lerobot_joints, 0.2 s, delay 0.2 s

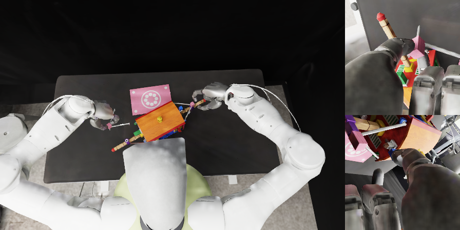R joints 101 -58 -27 89 -76 8 23, 467 -163 206, -17 53 -83, -93 -35 -4, 25, tips -41 -75 199, -37 -106 197, -20 -74 103, 1 -77 96, 20 -84 87. L joints 116 -68 -35 101 -115 21 37, 382 247 179, -20 7 -98, 70 -69 -19, 13, tips -42 82 195, -40 104 196, -20 74 102, 0 76 96, 18 82 86. Camera 58 -20 1217, 33 -2 -94, -3 -100 1
{"right_j1.pos": 101.3, "right_j2.pos": -57.7, "right_j3.pos": -26.8, "right_j4.pos": 89.0, "right_j5.pos": -76.0, "right_j6.pos": 7.5, "right_j7.pos": 23.4, "right_grip.pos": 27, "right_thumb_x.pos": -41.0, "right_thumb_y.pos": -75.5, "right_thumb_z.pos": 199.0, "right_index_x.pos": -37.3, "right_index_y.pos": -106.3, "right_index_z.pos": 197.1, "right_middle_x.pos": -19.8, "right_middle_y.pos": -74.3, "right_middle_z.pos": 102.7, "right_ring_x.pos": 0.9, "right_ring_y.pos": -77.1, "right_ring_z.pos": 96.3, "right_little_x.pos": 20.2, "right_little_y.pos": -84.1, "right_little_z.pos": 86.8, "left_j1.pos": 115.6, "left_j2.pos": -67.5, "left_j3.pos": -35.2, "left_j4.pos": 101.3, "left_j5.pos": -115.5, "left_j6.pos": 21.4, "left_j7.pos": 36.8, "left_grip.pos": 14, "left_thumb_x.pos": -41.5, "left_thumb_y.pos": 81.7, "left_thumb_z.pos": 195.2, "left_index_x.pos": -40.3, "left_index_y.pos": 103.7, "left_index_z.pos": 195.8, "left_middle_x.pos": -19.7, "left_middle_y.pos": 73.8, "left_middle_z.pos": 101.5, "left_ring_x.pos": 0.2, "left_ring_y.pos": 75.7, "left_ring_z.pos": 96.3, "left_little_x.pos": 17.6, "left_little_y.pos": 81.8, "left_little_z.pos": 86.1}

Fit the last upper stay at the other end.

{"right_j1.pos": 100.5, "right_j2.pos": -60.7, "right_j3.pos": -26.2, "right_j4.pos": 91.0, "right_j5.pos": -71.9, "right_j6.pos": 7.4, "right_j7.pos": 23.9, "right_grip.pos": 29, "right_thumb_x.pos": -40.7, "right_thumb_y.pos": -76.2, "right_thumb_z.pos": 198.7, "right_index_x.pos": -37.1, "right_index_y.pos": -105.7, "right_index_z.pos": 196.8, "right_middle_x.pos": -19.7, "right_middle_y.pos": -74.1, "right_middle_z.pos": 102.8, "right_ring_x.pos": 0.9, "right_ring_y.pos": -77.1, "right_ring_z.pos": 96.3, "right_little_x.pos": 20.2, "right_little_y.pos": -84.1, "right_little_z.pos": 86.8, "left_j1.pos": 117.6, "left_j2.pos": -70.5, "left_j3.pos": -34.5, "left_j4.pos": 106.2, "left_j5.pos": -116.9, "left_j6.pos": 20.1, "left_j7.pos": 38.1, "left_grip.pos": 0, "left_thumb_x.pos": -41.5, "left_thumb_y.pos": 81.7, "left_thumb_z.pos": 195.3, "left_index_x.pos": -40.3, "left_index_y.pos": 103.6, "left_index_z.pos": 195.7, "left_middle_x.pos": -19.6, "left_middle_y.pos": 73.7, "left_middle_z.pos": 101.6, "left_ring_x.pos": 0.2, "left_ring_y.pos": 75.7, "left_ring_z.pos": 96.3, "left_little_x.pos": 17.6, "left_little_y.pos": 81.8, "left_little_z.pos": 86.1}
